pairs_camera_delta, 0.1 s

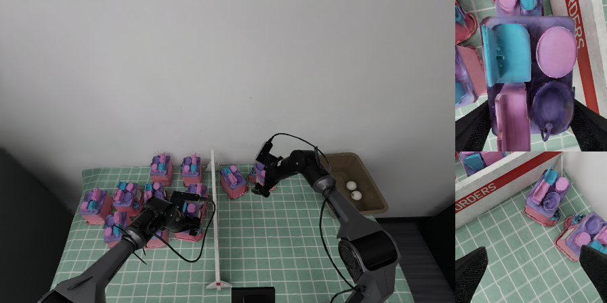R 119 98 836, -40 34 85, 49 -71 51, 99. L -146 247 781, 9 46 88, 98 11 -15, 77. Camera 919, -1 -66 -75

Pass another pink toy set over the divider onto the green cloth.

R: position x=-40 y=+15 z=-67 rotation rx=+12.5 ry=-18.9 rz=-15.6 grip=+1 | L: position x=+14 y=-52 z=-40 rotation rx=+14.5 ry=+13.7 rz=+19.5 grip=-17
